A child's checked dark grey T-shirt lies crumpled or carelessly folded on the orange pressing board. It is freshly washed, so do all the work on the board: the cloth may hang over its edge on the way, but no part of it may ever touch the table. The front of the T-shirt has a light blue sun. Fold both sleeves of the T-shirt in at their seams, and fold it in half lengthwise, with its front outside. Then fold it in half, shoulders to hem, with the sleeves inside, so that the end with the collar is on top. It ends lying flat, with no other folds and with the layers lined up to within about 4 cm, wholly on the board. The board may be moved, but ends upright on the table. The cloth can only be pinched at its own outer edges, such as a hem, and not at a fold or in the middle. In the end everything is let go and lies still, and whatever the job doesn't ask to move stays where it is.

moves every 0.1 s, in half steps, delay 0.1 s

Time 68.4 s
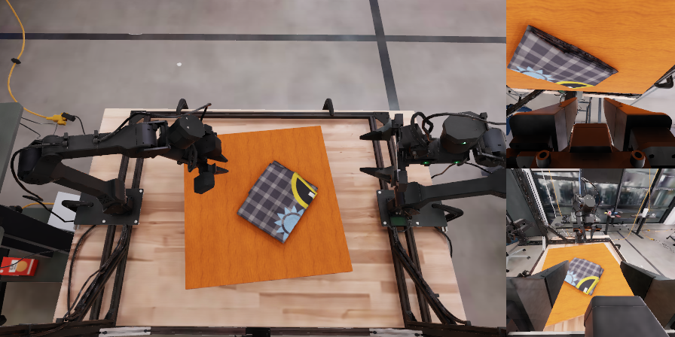C565 R560663332407533515516500599080 L478700342570571503491504600029

L479498500503496503500
L483498499503496500500
L487498498
L489498497501498501500
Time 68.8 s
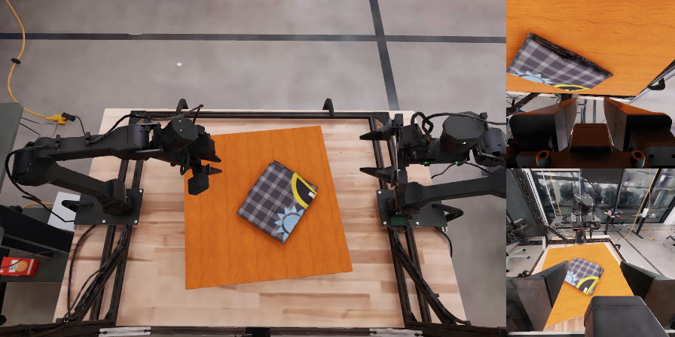C565 R560663332407533515516500599080 L474700342569572507488502599029

L490496498
L490496501503498500500
L489498499
L492500500
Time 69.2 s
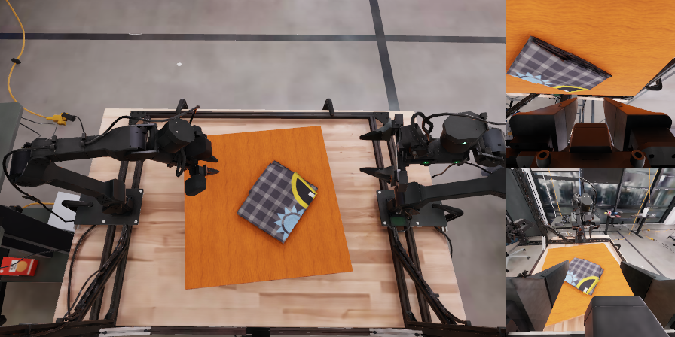C565 R560663332407533515516500599080 L472700341569572508487501599029

hold
hold
hold
hold
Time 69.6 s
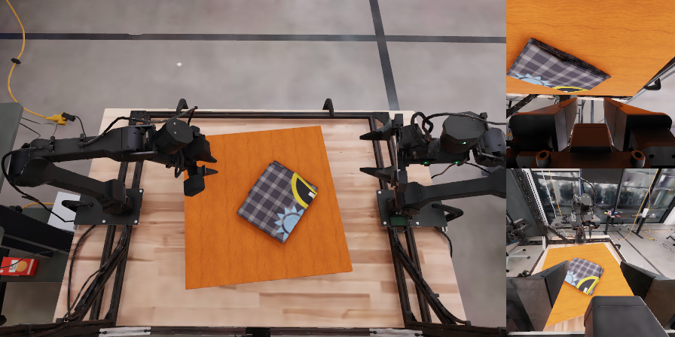C565 R560663332407533515516500599080 L472700341569572509487500599029

hold
hold
hold
hold
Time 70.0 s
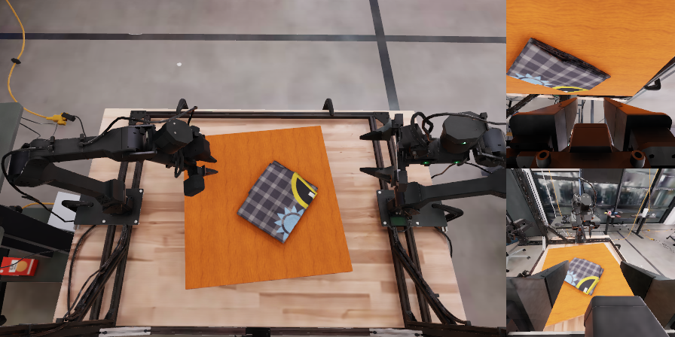C565 R560663332407533515516500599080 L472700341569572509487500599029

hold
hold
hold
hold
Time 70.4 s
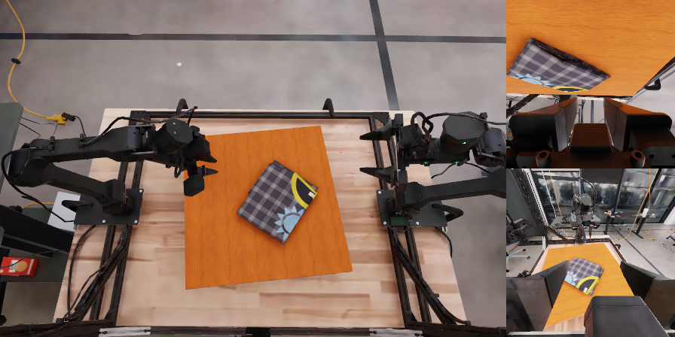C565 R560663332407533515516500599080 L472700341569572509487500599029

hold
hold
hold
hold
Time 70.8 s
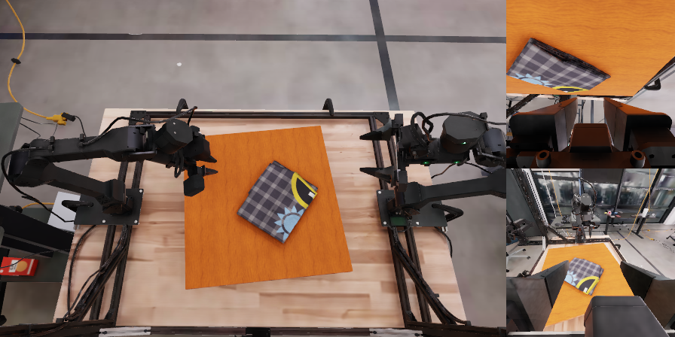C565 R560663332407533515516500599080 L472700341569572509487500599029

done
